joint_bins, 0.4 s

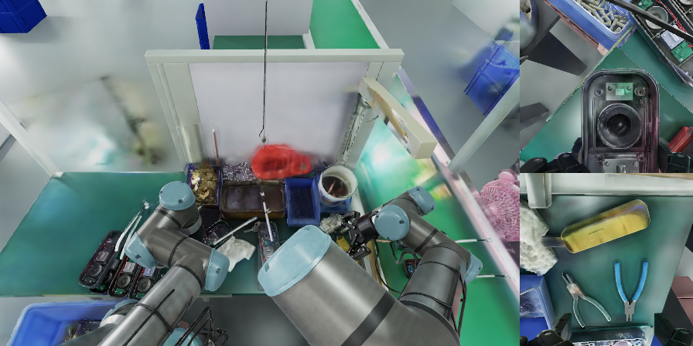R joints 39 -102 133 -97 -71 -145, 319 -250 123, 0 51 -86, -100 0 0, 88. L joints 63 -118 139 -111 -90 21, 293 209 146, -1 0 -100, 75 67 -1, 74. Camera -64 24 980, 63 -1 -78, -2 -100 0

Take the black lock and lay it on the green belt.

179 103 126 134 147 180 254 86 161 110 114 127 164 147
